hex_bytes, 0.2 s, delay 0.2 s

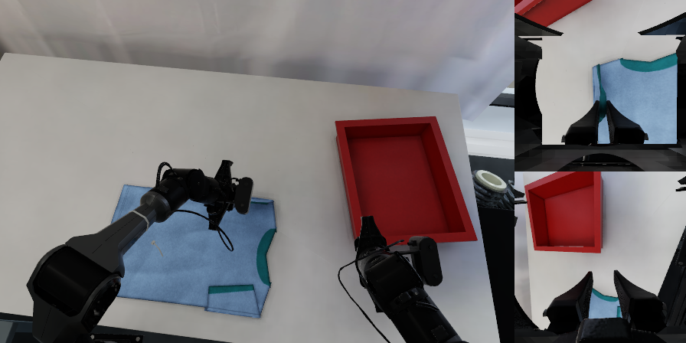R 221 680 141, 20 93 32, 11 30 -95, 36. L -54 802 307, 40 90 16, -18 25 -95, 11. Camera 893, 0 90 43, 100 0 0

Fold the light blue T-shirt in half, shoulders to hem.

800800800800800800A3C8447DC6F98287EB772A47
